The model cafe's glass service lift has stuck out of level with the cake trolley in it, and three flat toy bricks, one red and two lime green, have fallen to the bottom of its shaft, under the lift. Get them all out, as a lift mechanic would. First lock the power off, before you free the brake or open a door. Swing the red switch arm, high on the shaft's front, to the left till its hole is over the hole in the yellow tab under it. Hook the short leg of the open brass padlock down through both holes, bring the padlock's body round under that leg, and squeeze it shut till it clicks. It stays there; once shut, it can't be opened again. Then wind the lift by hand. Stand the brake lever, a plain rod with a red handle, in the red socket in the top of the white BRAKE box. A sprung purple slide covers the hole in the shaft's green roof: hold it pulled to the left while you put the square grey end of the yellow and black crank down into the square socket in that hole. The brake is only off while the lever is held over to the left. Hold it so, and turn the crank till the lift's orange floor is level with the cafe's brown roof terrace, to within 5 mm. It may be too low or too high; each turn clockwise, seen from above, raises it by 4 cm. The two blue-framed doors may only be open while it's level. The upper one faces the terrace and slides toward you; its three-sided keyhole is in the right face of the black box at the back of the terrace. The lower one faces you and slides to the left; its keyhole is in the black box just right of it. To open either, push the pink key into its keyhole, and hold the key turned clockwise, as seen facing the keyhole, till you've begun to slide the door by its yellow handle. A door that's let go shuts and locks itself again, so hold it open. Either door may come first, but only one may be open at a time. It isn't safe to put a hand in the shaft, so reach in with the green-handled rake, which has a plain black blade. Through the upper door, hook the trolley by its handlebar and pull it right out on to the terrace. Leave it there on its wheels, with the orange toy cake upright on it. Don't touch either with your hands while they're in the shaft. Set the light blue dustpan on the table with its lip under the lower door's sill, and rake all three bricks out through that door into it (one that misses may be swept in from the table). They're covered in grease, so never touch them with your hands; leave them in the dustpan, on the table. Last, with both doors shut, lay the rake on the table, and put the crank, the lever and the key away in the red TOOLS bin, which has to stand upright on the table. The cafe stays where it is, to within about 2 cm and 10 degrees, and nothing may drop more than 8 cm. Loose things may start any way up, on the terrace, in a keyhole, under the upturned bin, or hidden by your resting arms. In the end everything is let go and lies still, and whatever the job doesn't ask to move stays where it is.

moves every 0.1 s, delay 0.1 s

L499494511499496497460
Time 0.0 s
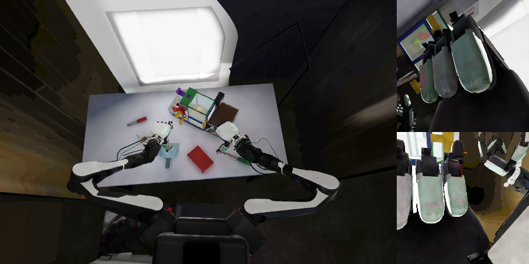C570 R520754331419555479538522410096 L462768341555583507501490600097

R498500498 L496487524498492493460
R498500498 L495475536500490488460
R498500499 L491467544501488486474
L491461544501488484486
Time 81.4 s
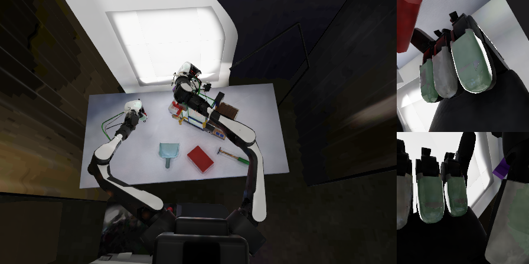C570 R496717391500600501526501404038 L420783384553582520463501593018

L527483516507495477490
L524483515507495478490
L523483516508495478490
L523483516508495478490
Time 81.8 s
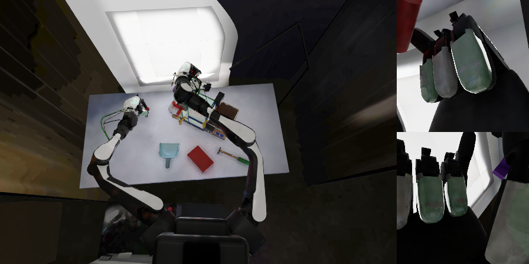C570 R496717391500600501526501404038 L425775389570564531458503591018

L523483516508495479490
L524483516508496478490
L523484516508496477490
L521484516508497477490
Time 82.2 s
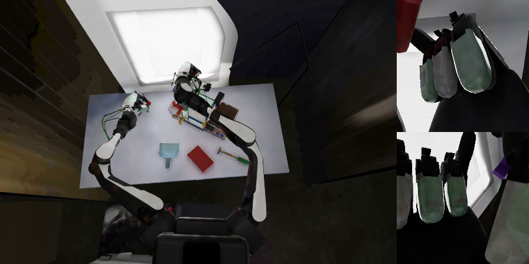C570 R496717391500600501526501404038 L428768395581542541453504588018

L520484516508497477490
L518484516509498477490
L518484516509498477490
L517485516508498478490
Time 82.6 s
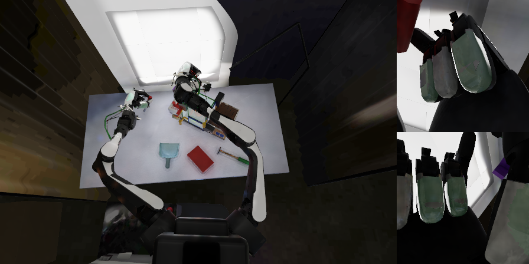C570 R496717391500600501526501404038 L431761400587516546452507588018

L518483515508499476490
L517483515509499476490
L516484516509499477490
L515484516508499477490
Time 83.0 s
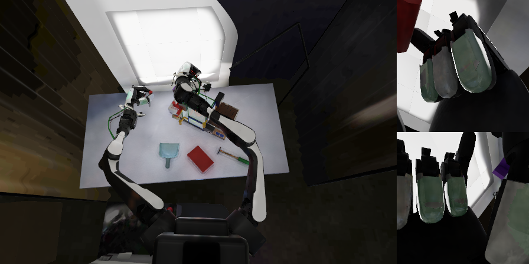C570 R496717391500600501526501404038 L434755405587489548453509588018

L515484515508499476490
L515483515508499476490
L515483514509499476490
L518484510508500477490
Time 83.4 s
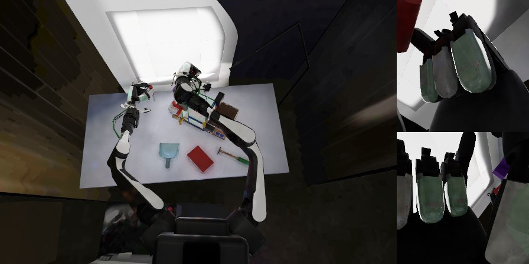C570 R496717391500600501526501404038 L435749409581464546455513588018

L521484506507501478490
L520489503504500483490
L517493500502500489490
L515494499501500491490
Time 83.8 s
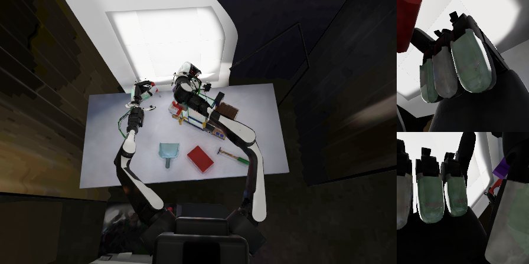C570 R496717391500600501526501404038 L440746411575450543457514589018

L513493499501500491490
L512492499501500491490
L510493499501500491490
L508493501501499492490
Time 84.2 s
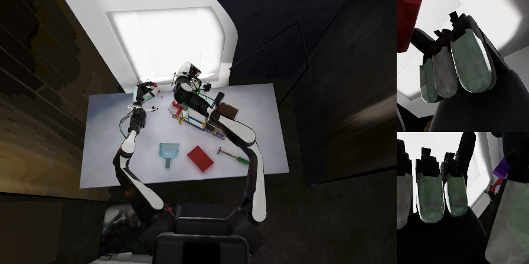C570 R496717391500600501526501404038 L442746409575449543458514590018

L506493502501499492490
L506493502500500491490
L506493502500500491490
L506493502501499492490
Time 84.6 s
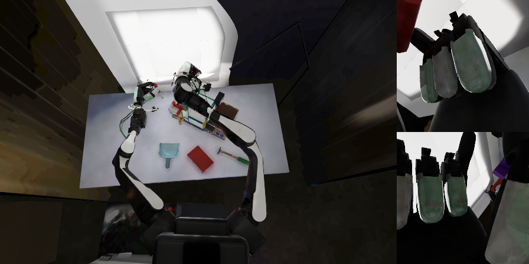C570 R496717391500600501526501404038 L443746409575449543458514590018

L506493503501499492490
L506493503501500492490
L506494502500500492490
L507495502500500492490
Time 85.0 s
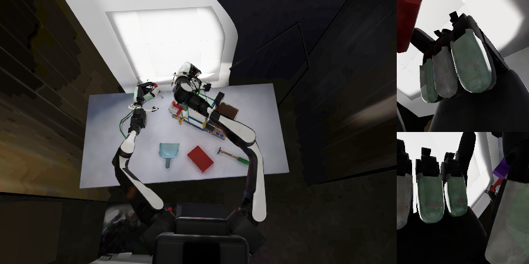C570 R496717391500600501526501404038 L443746409575449543458514590018

L506494503500500492490
L506494503501499492490
L506494502501499492490
L507494502500500491490
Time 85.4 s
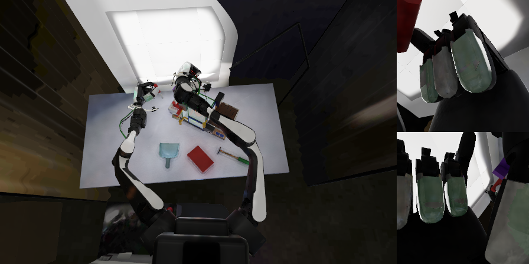C570 R496717391500600501526501404038 L443746409575449543458514590018

L507495502500500492490
L506495503500500492490
L506494503501500492490
L506494502501499492490
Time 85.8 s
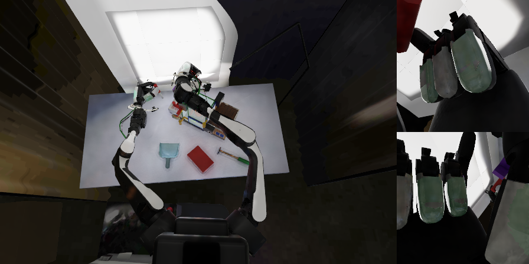C570 R496717391500600501526501404038 L443746409575449543458514590018

L506494502501499492490
L507495502500500492490
L508495502500500492490
L507495502500500491490
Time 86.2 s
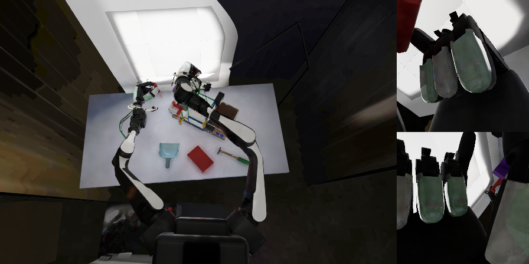C570 R496717391500600501526501404038 L442746409575449543458513590018

L507494502500500492490
L506494503501499492490
L506494503501499492490
L517495499501502493490
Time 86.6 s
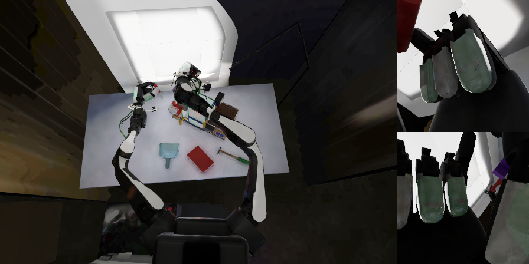C570 R496717391500600501526501404038 L443746409575449543458514590018

L528497496502505494490
L536497494503507494490
L538497494503506494490
L539498494502506494490
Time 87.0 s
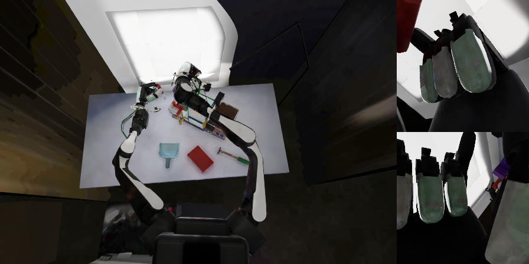C570 R496717391500600501526501404038 L449746407579450537462509592018

L539497494502507494490
L528495497501504493490
L523495498501502493490
L523495497501501493490
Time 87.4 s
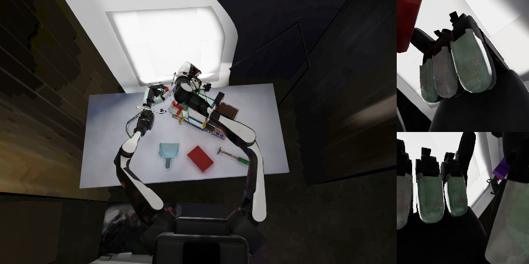C570 R496717391500600501526501404038 L459748404583452530469506595018

L519493498500500493490
L519493497500501492490
L519493497500500492490
L517493498500500493490
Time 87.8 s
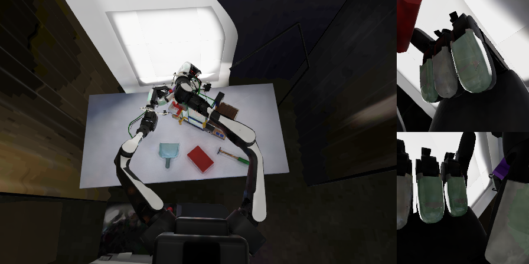C570 R496717391500600501526501404038 L464749402584454529470504595018

L514492499500500492490
L512492500500500492490
L512492500500500493490
L514492500500500493490
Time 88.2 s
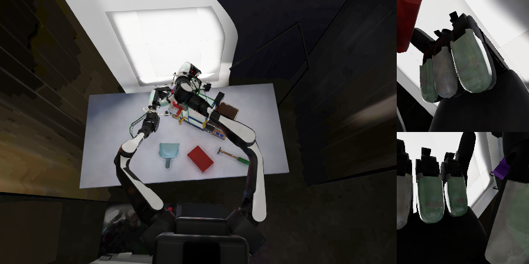C570 R496717391500600501526501404038 L466750400584454528470504595018

L515492500500500492490
L514492500500499492490
L512492500500499492490
L511492500499500492490
